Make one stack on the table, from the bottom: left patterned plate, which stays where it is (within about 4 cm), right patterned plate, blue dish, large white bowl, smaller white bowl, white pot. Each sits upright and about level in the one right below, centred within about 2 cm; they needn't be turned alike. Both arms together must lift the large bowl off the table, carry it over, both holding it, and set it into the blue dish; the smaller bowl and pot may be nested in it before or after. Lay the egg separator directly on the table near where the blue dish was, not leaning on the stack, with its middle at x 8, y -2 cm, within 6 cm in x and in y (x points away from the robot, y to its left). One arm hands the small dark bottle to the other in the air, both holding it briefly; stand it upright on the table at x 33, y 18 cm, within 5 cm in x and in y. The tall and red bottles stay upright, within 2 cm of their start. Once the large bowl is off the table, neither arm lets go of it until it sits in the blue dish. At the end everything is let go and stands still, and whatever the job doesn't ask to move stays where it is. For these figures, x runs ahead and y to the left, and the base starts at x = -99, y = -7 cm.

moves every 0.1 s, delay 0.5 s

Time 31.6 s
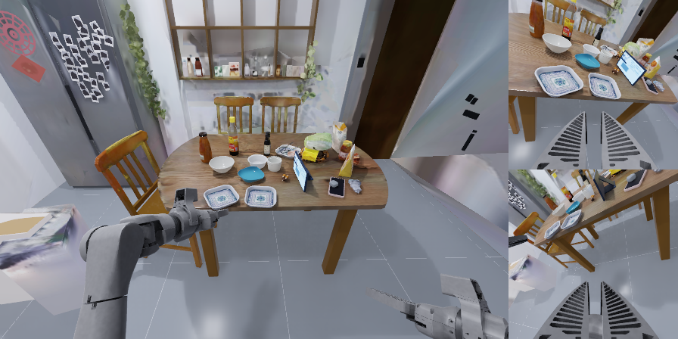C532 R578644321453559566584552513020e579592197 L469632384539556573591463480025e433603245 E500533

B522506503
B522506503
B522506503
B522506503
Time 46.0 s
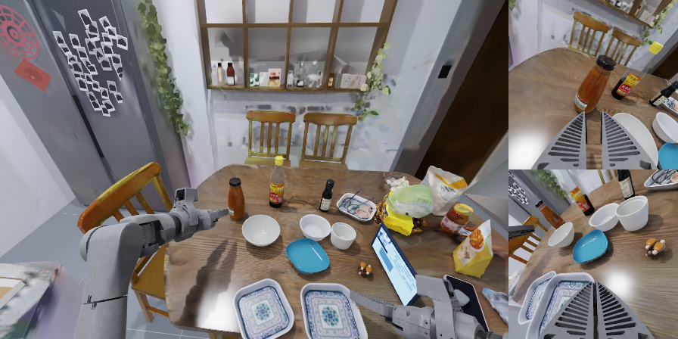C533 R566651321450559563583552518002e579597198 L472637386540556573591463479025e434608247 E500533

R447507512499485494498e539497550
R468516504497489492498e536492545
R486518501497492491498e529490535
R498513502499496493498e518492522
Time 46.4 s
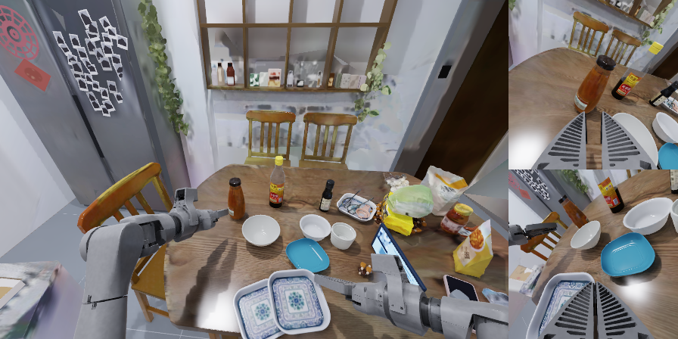C533 R536647333434553553574556536002e588600210 L472637386540556573591463479025e434608247 E500533

R504504506501499497498e508496510
R503500505
R502499504
R502499504
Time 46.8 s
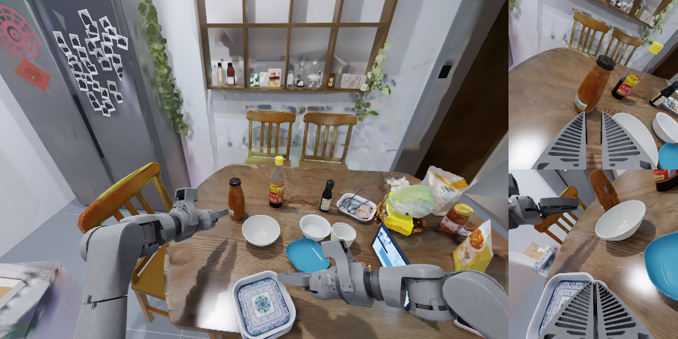C533 R517653332430561537571553546002e600599225 L472637386540556573591463479025e434608247 E500533

R502499504
R502499503
R502500503
R501500502
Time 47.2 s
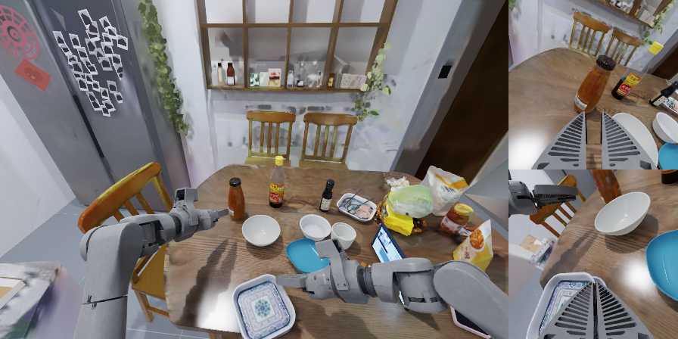C533 R518654333431563536572552547002e604597229 L472637386540556573591463479025e434608247 E500533

hold
hold
hold
R501503501499501499498
R501506502
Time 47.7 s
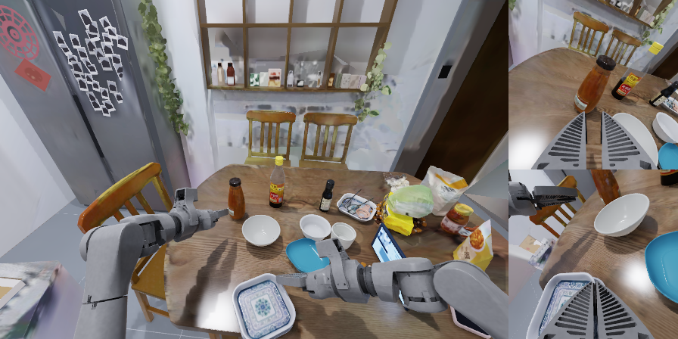C533 R518654333431562537572551547002e603598229 L472637386540556573591463479025e434608247 E500533

R499508499
R498510498
R498509499
R499509499
R499507499
R499505499
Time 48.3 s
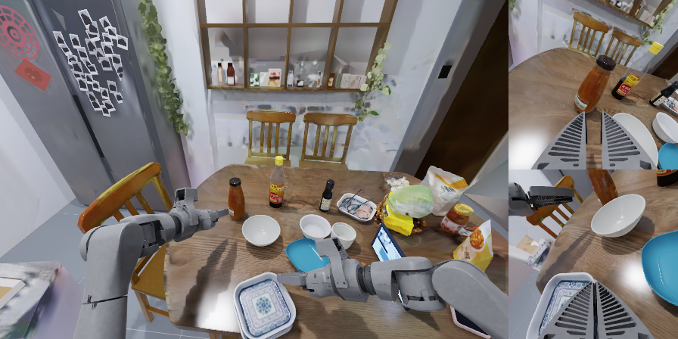C533 R519656334432564537573551546002e603598229 L472637386540556573591463479025e434608247 E500533

R498502498499500500514
R497500497499500500510
R498497497499500500508
R500495498
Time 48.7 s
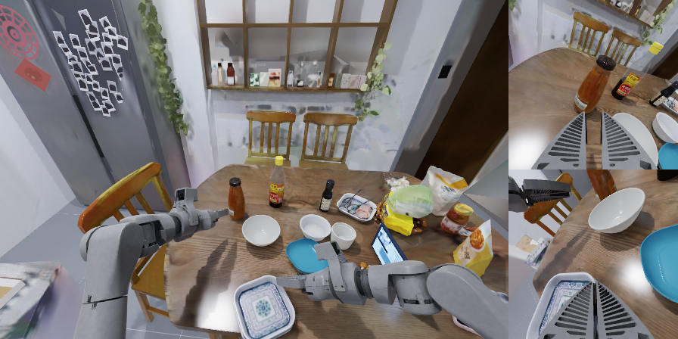C533 R519659335432563537573551546002e603598229 L472637386540556573591463479025e434608247 E500533

R503492500
R504490501
R506488502499500500512
R508487503499499500512
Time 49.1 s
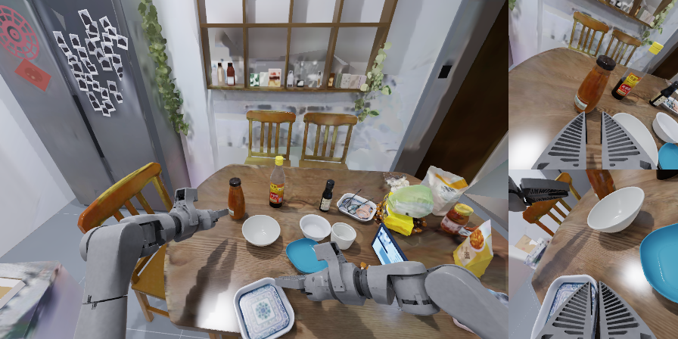C533 R518659335432564537573551546011e603598229 L472637386540556573591463479025e434608247 E500533

R513485506500500499507e514491508
R517483509e516489507
R517487510501501499500
R513491507
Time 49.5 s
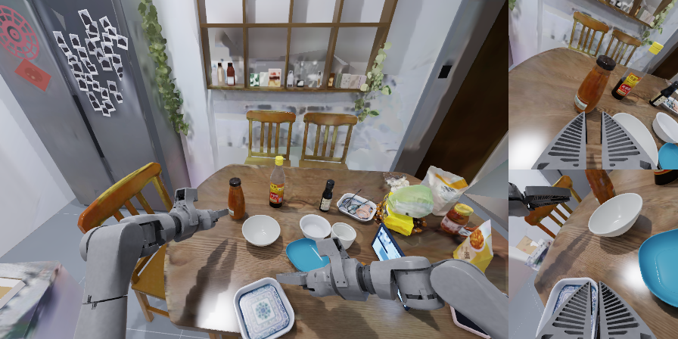C533 R520654336432563538573551545016e604597231 L472637386540556573591463479025e434608247 E500533

R505496500
R501500498
R500501497
R500501497e504497498
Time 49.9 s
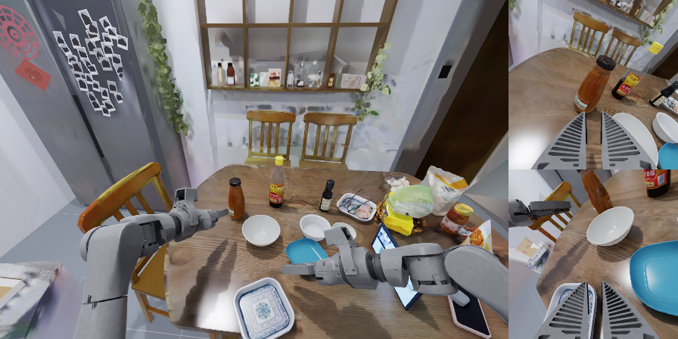C533 R526648341433563539574550545022e607595233 L472637386540556573591463479025e434608247 E500533

R499501497
R499502497
R499502498
R500501498
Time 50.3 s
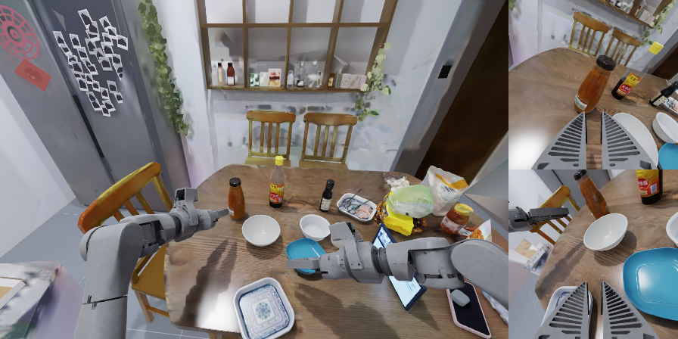C533 R528647341433563539574550545022e609594234 L472637386540556573591463479025e434608247 E500533

hold
hold
hold
hold
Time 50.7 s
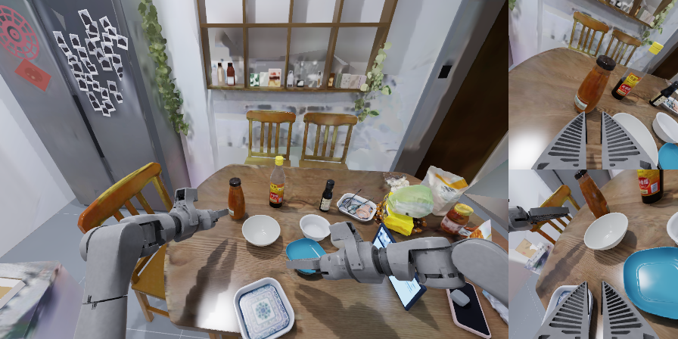C533 R528647341433564539574550545022e609594235 L472637386540556573591463479025e434608247 E500533

R505503506500501500500e502498501
R521509521500503501500e510492507
R544514539501506502500e518483514
R570516554504508499500e524476518
R585512556506508497500e524473520
R583505549506506495500e521475518
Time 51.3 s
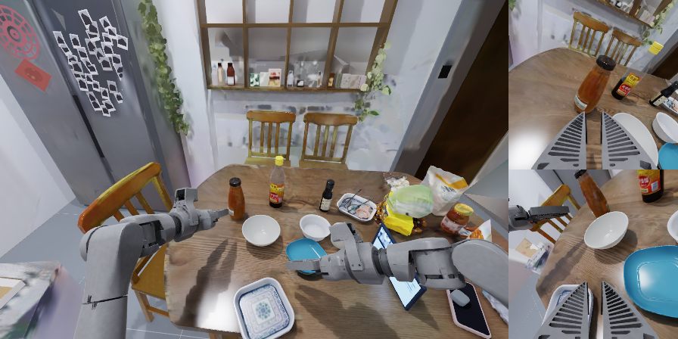C533 R529647341433564539574550544022e611592235 L472637386540556573591463479025e434608247 E500533

R560500533505504495500e513482513
R528496516503502498500e506492506
R507498504
hold
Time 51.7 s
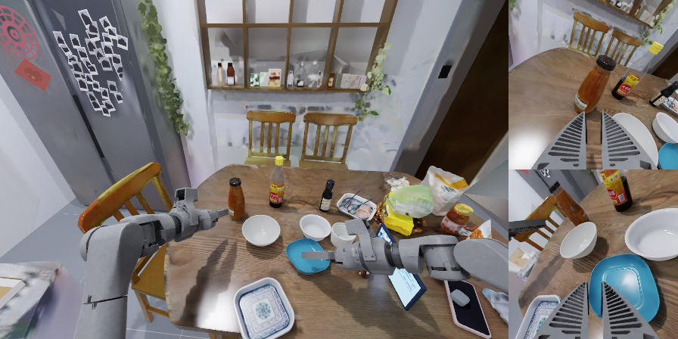C533 R551654358436561547577551539022e617586239 L472637386540556573591463479025e434608247 E500533

hold
hold
hold
R498504500
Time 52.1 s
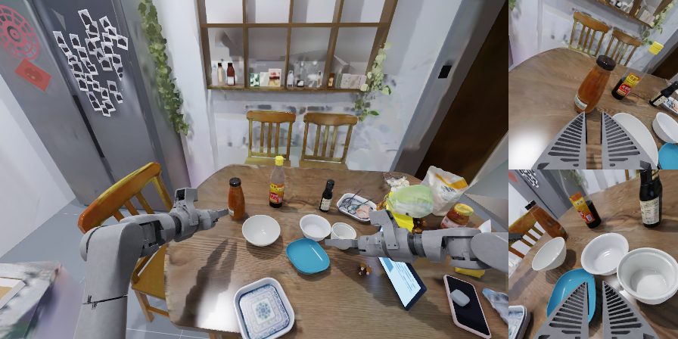C533 R566654366440561551580546538022e621581243 L472637386540556573591463479025e434608247 E500533

R496508500
R494510499
R494510499
R494511499
R495512499
R496510499
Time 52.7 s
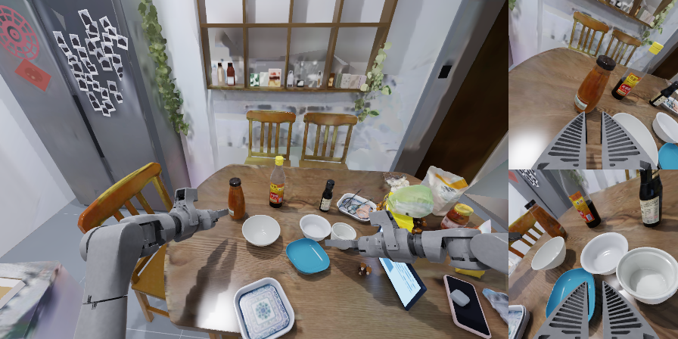C533 R566655365440562551580546538022e621582243 L472637386540556573591463479025e434608247 E500533

R496508499
R498506500
R499505500
R499502500500501499477
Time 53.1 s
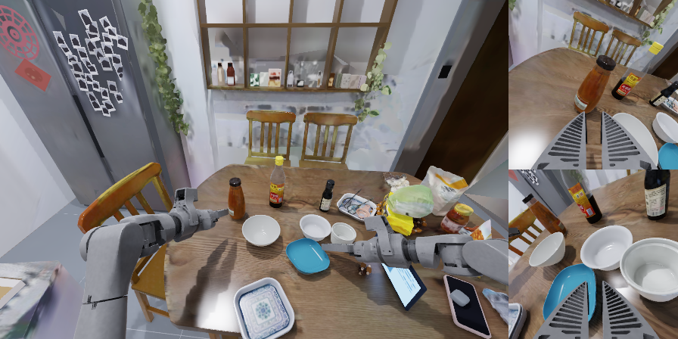C533 R563660364440561551580546538022e619584242 L472637386540556573591463479025e434608247 E500533

R499500500500501499477
R499500499500500500494
hold
hold
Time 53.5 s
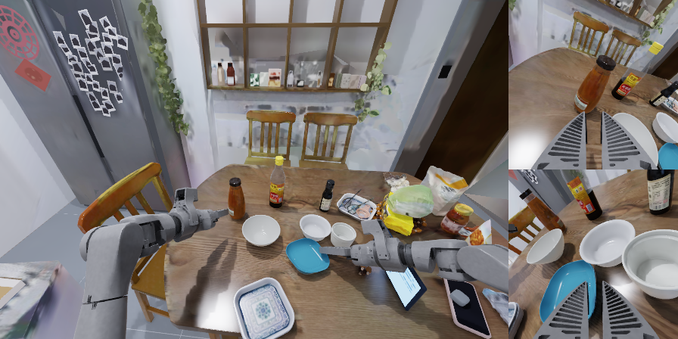C533 R562662364440561551580546538022e618585242 L472637386540556573591463479025e434608247 E500533

hold
R497498498
R495496496
R492492492
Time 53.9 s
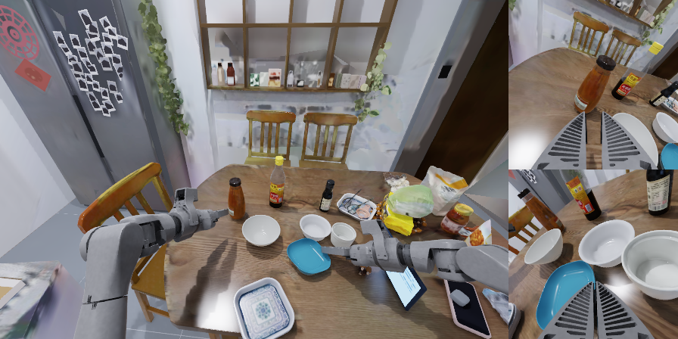C533 R562662364441562552581545538001e618585242 L472637386540556573591463479025e434608247 E500533

R490490487
R484487481
R481485476
R476483469
R473481465
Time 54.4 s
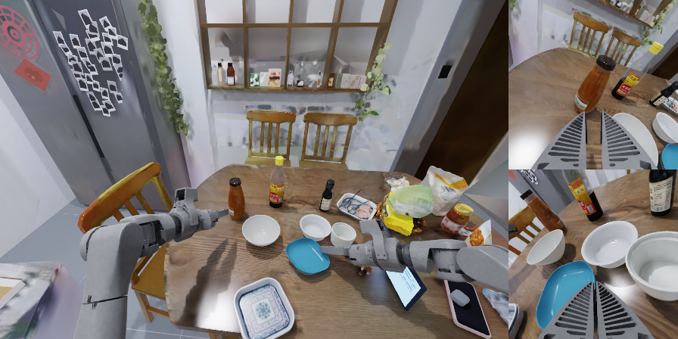C533 R560660364441561552581545538001e619584240 L472637386540556573591463479025e434608247 E500533

R470481463
R470481463
R473483465
R475484468
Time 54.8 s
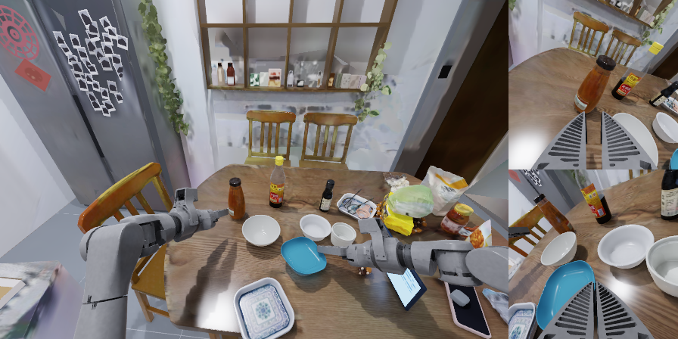C533 R554652357441561553581545538001e621582234 L472637386540556573591463479025e434608247 E500533

R480488475
R485491481
R493496490
R497500495
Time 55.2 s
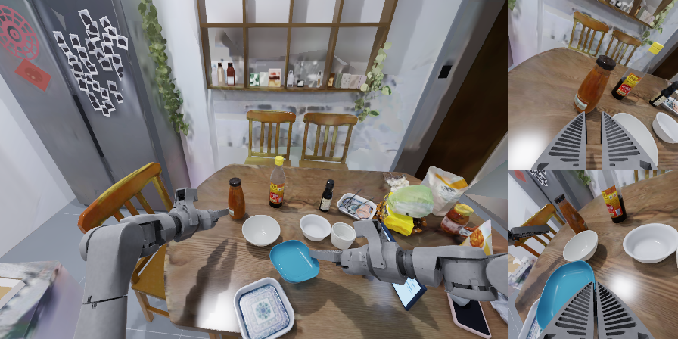C533 R543642345441561553581545538001e622579225 L472637386540556573591463479025e434608247 E500533

R500501498
hold
hold
hold
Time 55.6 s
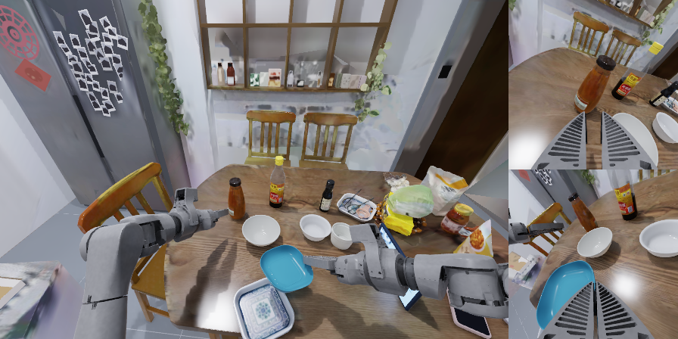C533 R537638338441561552581545538001e621578221 L472637386540556573591463479025e434608247 E500533

hold
R496503496
R492506493
R491508492
R492507493
R492507493500501499499
R492507493
R491506493
